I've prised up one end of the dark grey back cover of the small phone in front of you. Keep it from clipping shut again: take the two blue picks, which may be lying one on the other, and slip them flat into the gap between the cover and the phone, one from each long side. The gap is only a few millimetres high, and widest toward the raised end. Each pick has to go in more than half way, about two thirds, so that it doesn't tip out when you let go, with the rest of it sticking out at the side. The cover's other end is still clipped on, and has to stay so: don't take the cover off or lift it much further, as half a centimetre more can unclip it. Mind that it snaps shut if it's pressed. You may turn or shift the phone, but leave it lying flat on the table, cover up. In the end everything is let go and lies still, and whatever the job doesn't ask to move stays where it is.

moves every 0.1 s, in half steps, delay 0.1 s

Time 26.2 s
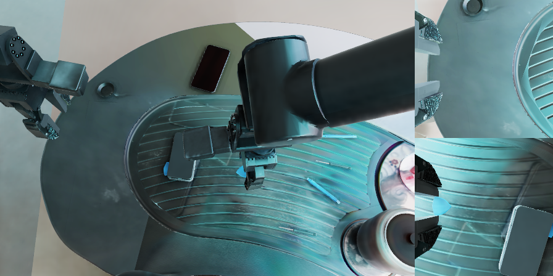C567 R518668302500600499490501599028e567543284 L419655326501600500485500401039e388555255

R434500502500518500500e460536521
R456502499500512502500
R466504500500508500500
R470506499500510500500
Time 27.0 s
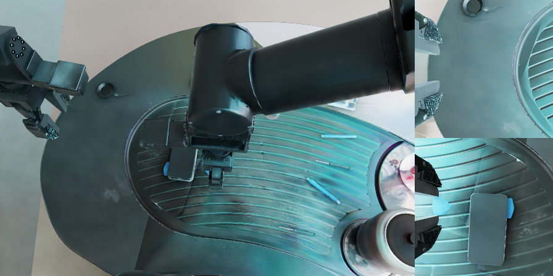C567 R502669302500600499507501600028e557552289 L419655326501600500485500401039e388555255

R486502500
R488502501500504500500e501524508
R490502499e505530509
R485504496498506502500
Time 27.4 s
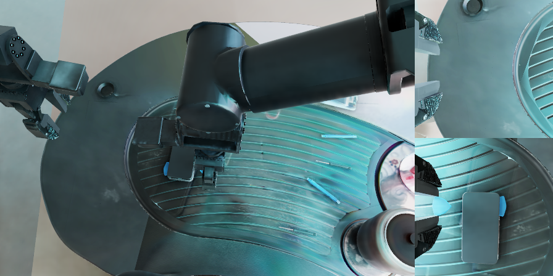C567 R500670302500600499510501600028e555555290 L419655326501600500485500401039e388555255

R488502497
R494500501
R498500498
hold
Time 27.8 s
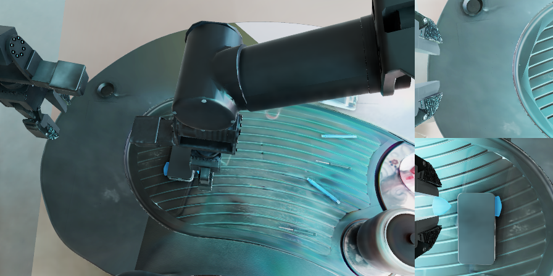C567 R498670302500600499512501599028e555557290 L419655326501600500485500401039e388555255

hold
R498504498
R498508498
R498510500
R498510500e503524506
R498506502e505528507
R496504498
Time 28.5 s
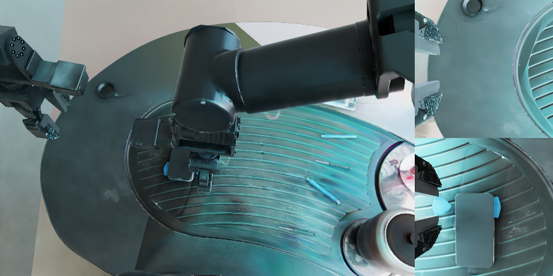C567 R498672301500600499512501599028e555559291 L419655326501600500485500401039e388555255

R494500501
R496500502
hold
Re500512502
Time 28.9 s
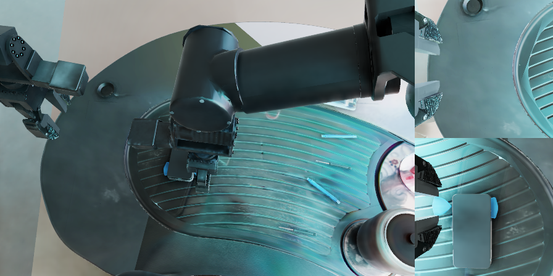C567 R497672302499600499512501599028e555561291 L419655326501600500485500401039e388555255

Re502512502
hold
hold
hold
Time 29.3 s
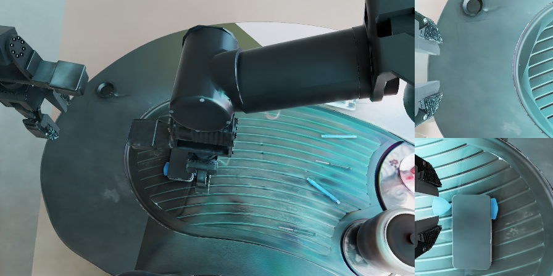C567 R497672301499600498512502599028e555562292 L419655326501600500485500401039e388555255

hold
hold
hold
hold
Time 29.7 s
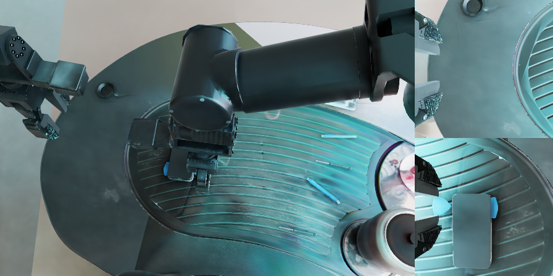C567 R497672301499600499512501599028e555562292 L419655326501600500485500401039e388555255

hold
R496500500
R492500501
R488500499
R486500500
R486500500e488516503
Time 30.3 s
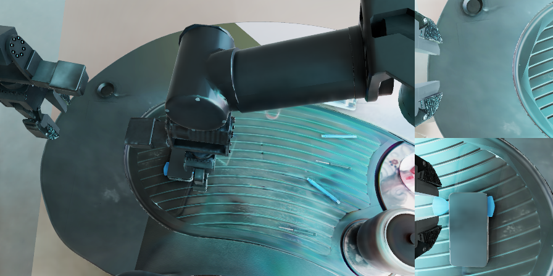C567 R495672302499600499512501599028e554563292 L419655326501600500485500401039e388555255

R486500498e490518503
R488500497
R488500499
R488500499
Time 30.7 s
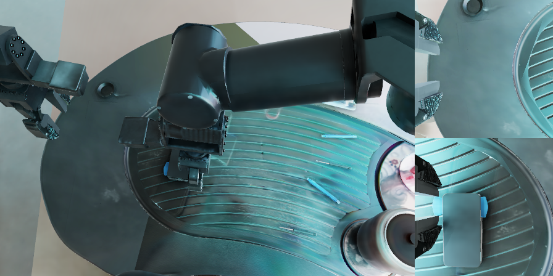C567 R493672302499600499512501599028e552565292 L419655326501600500485500401039e388555255

R490500499
R494500499
R496500498
R496500496
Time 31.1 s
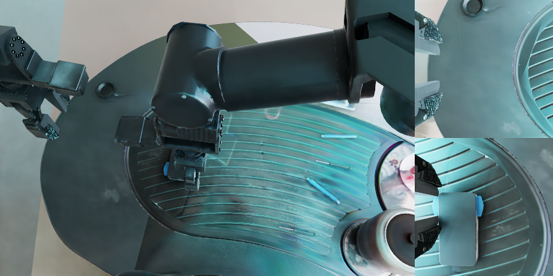C567 R491672303499600499512501599028e551565292 L419655326501600500485500401039e388555255

R498500496
R498500496
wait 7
R500500500500500500514
R500500500500500500512
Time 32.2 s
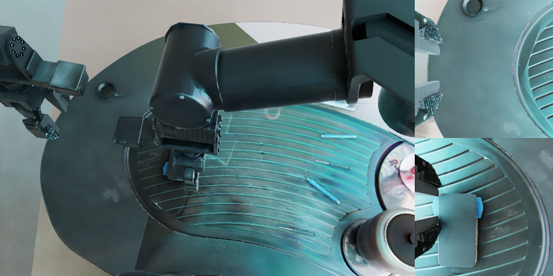C567 R491672302499600499512501599029e550565292 L419655326501600500485500401039e388555255

R500500500500500500508
hold
hold
hold
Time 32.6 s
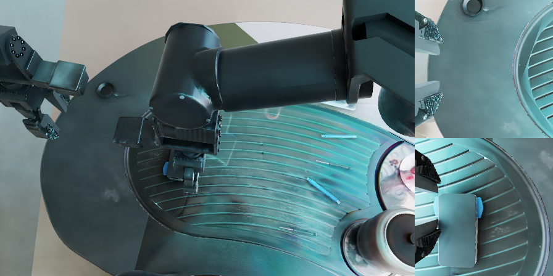C567 R491672302499600499512501599039e551565292 L419655326501600500485500401039e388555255

hold
R502500500
R504500500
R506488499
R506476499
R504458504
R502446502
R500438504
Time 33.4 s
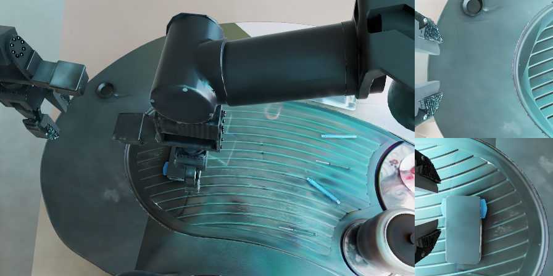C567 R492666302500600498512502599039e552562291 L419655326501600500485500401039e388555255

R498438504
R500464504
R500488504
hold
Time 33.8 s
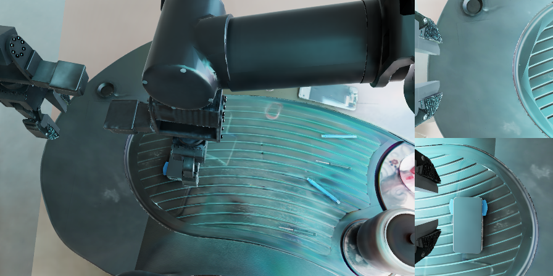C567 R491657302499600499512501599039e553556290 L419655326501600500485500401039e388555255

hold
hold
hold
hold
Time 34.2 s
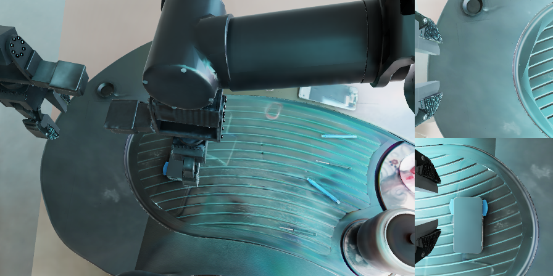C567 R492657302499600499512501599039e553556290 L419655326501600500485500401039e388555255

hold
hold
hold
hold
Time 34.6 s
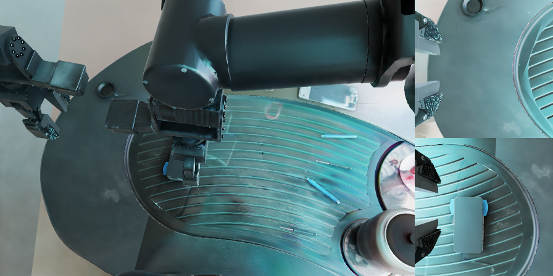C567 R492657302499600499512501599039e553556290 L419655326501600500485500401039e388555255

hold
hold
hold
hold
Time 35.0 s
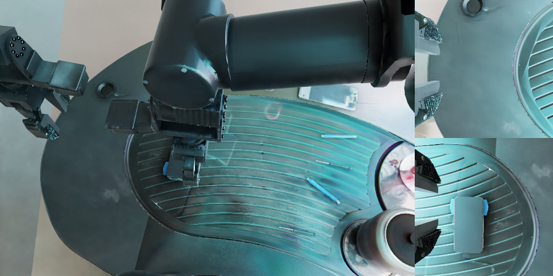C567 R492657302499600499512501599039e553556290 L419655326501600500485500401039e388555255

done
